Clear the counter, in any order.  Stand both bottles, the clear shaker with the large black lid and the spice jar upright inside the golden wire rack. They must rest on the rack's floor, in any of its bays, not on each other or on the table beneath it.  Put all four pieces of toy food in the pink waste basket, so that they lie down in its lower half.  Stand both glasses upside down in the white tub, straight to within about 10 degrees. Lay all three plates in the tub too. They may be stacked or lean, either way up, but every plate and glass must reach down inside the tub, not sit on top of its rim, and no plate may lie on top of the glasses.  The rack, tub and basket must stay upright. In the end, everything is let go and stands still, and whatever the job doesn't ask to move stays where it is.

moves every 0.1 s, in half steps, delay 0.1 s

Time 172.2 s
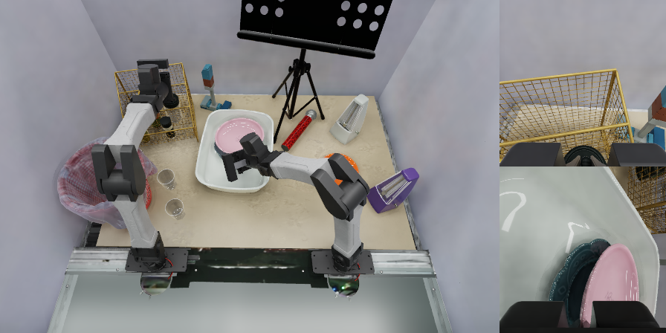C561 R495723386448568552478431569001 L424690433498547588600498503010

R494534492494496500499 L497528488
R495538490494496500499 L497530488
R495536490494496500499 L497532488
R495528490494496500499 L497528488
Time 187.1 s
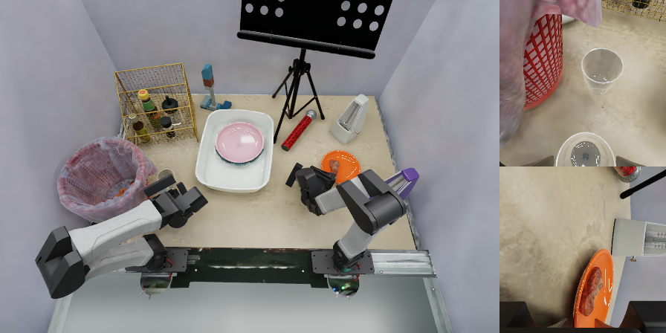C561 R579733365543548577531412537031 L434725331461570560584499555073

R499492522504498502500
R499498510500498500500
R498502504
R498500502
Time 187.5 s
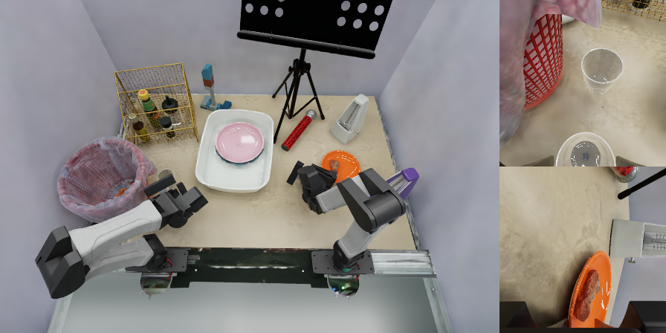C561 R580733367542547577531412537031 L434725331461570560584499555073

hold
hold
hold
hold
R500500502498498500469
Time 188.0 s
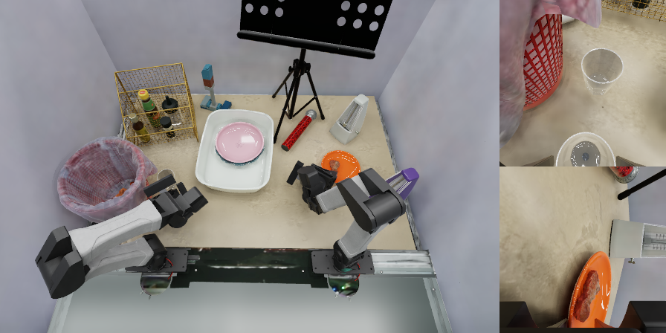C561 R580733367542547577531412537031 L434725331461570560584499555073

R500500500498498500469
R500500500498500500484
hold
hold
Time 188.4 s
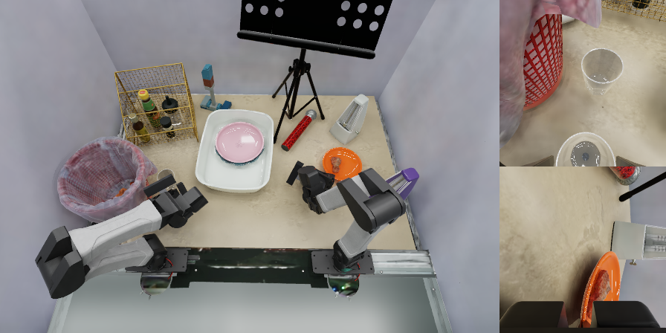C561 R579733367541548578531413538001 L434725331461570560584499555073

R502496502
R502496502
R502496502
R502496502
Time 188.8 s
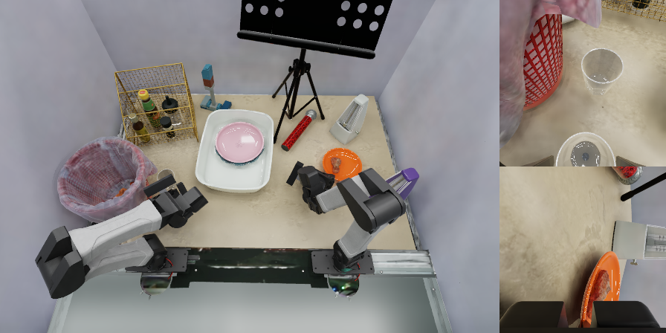C561 R580733367541549577531413538001 L434725331461570560584499555073

R502494502
R502480502
R502466502
R499440510506502502499
R493416518512502505499
R491398525514502507499
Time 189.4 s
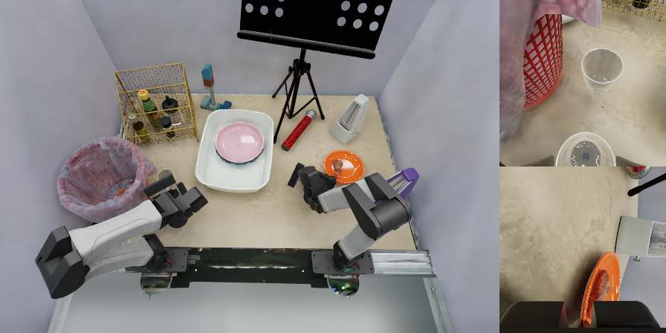C561 R581732364542552574528415544001 L434725331461570560584499555073

R491386525515502509499
R491390523515502509499
R491396523515502511499
R493426518515502509499
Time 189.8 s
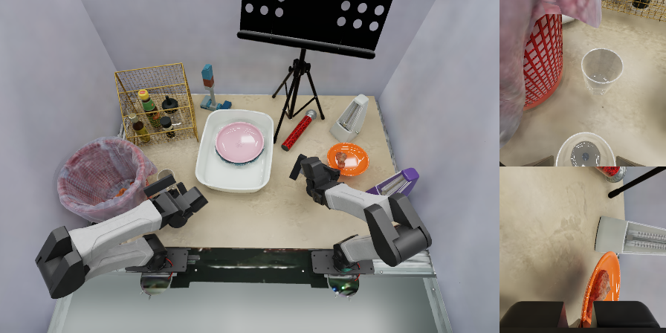C561 R580718365542553574528415545001 L434725331461570560584499555073

R495450516515502509499
R497470512510502505499
R497474510508502506499
R497474510508502506499
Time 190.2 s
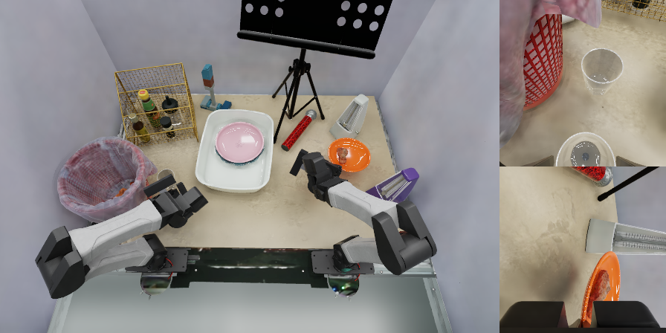C561 R580713366541552575530415543001 L434725331461570560584499555073

R497472510510502505499
R497472512510502505499
R497472512510502505499
R497470512510502505499
R497470512510502505499
R497470512510502505499
R497470512512502505499
R497470512512502503499
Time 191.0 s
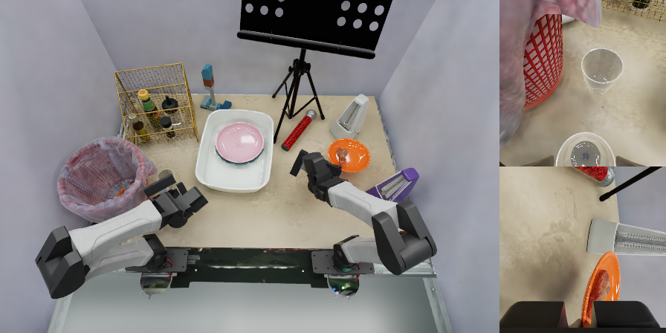C561 R580714366541553575530415544001 L434725331461570560584499555073

R497470510510502503499
R497470510510502503499
R497470512512502505499
R497470512512502505499
R497470510510502503499
R497470510510502503499
R497470510510502503499
R497470510510502505499
R497470512512502505499
R497470512512502505499
R497470510510502503499
R497470510510502503499
R487450515512498503499
R477428519512494503499
R452418529514484505499
R426420538514474505499
R422436535510472503499
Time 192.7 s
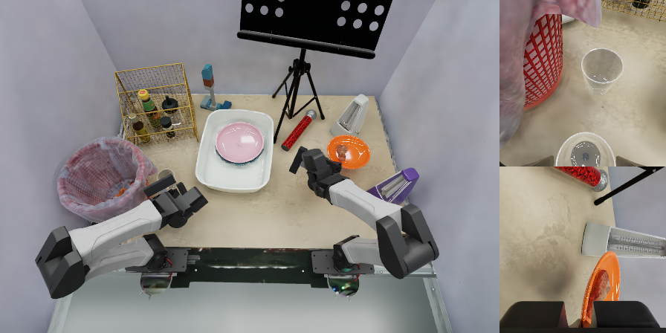C561 R579710366540553575529415544001 L434725331461570560584499555073

R420450531508470504499
R414458531506468502499
R412462531504468502499
R406466533504466502499
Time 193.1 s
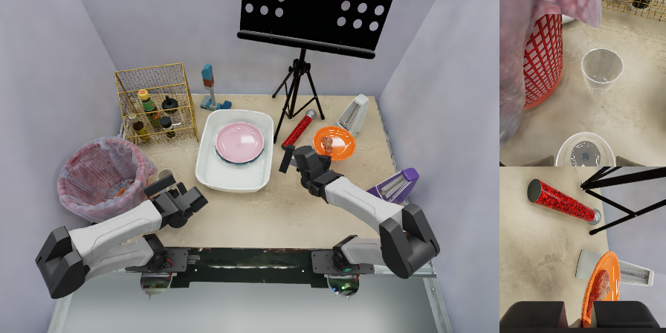C561 R565704371525551582523415547001 L434725331461570560584499555073

R404466534504464502499
R404468532504464502499
R402468532504464502499
R400470532504464502499
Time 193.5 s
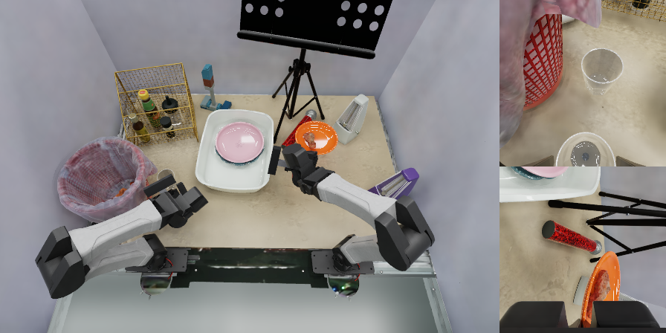C561 R554702374512552584515415551001 L434725331461570560584499555073

R402470532504464502499
R400472532502464502499
R398472532502462502499
R400472532504464504499
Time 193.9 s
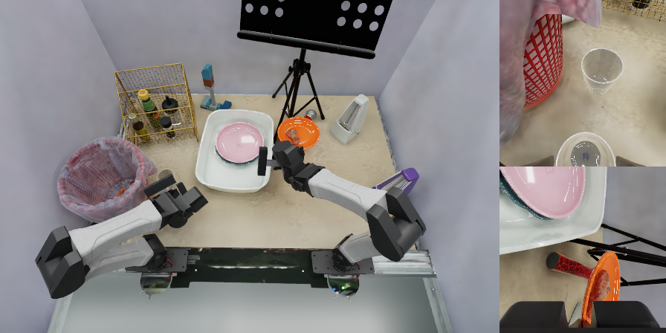C561 R539702379496554584505416554001 L434725331461570560584499555073

R398472532504462504499
R396476534502462504499
R398476532502462504499
R396478530502460504499
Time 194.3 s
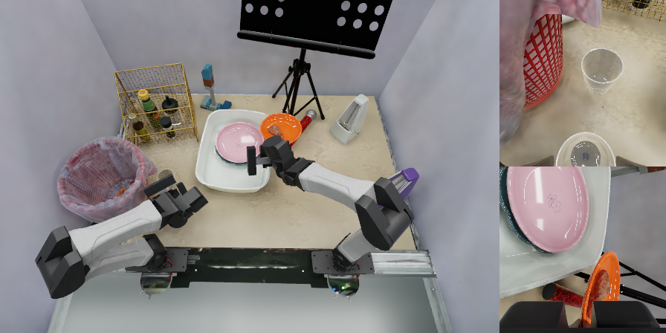C561 R528702383484555582497417555001 L434725331461570560584499555073

R393480528502458504499
R395480528502460504499
R393488526502460504499
R391494524502458504499
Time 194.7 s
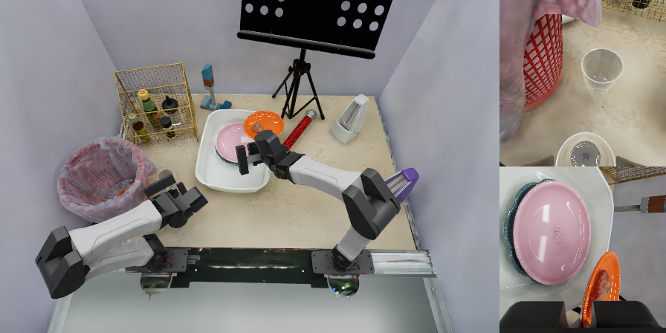C561 R515703388469557576487418556001 L434725331461570560584499555073

R403494520502462504499
R413512515502466504499
R421526515502470506499
R439548512496478502499
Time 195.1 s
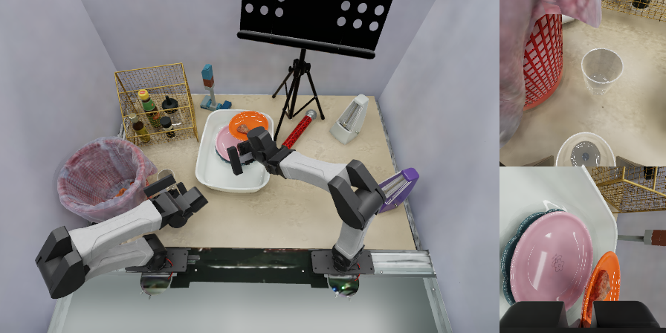C561 R502707392456558568478419554001 L434725331461570560584499555073

R458558504492484496499
R470550506494490498499
R475520509498494502499
R476512509500496502499
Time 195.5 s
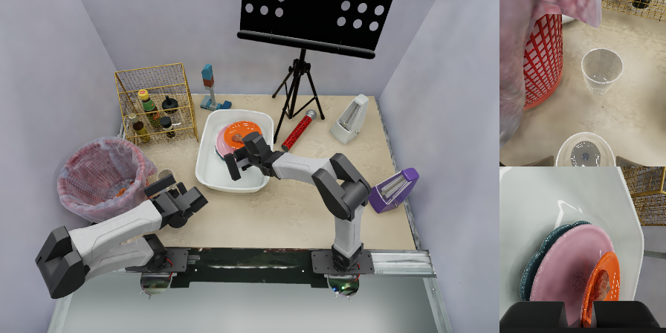C561 R499720392453564561472424558001 L434725331461570560584499555073

R476510509
R477510511500498502499
R478508509
R480498509
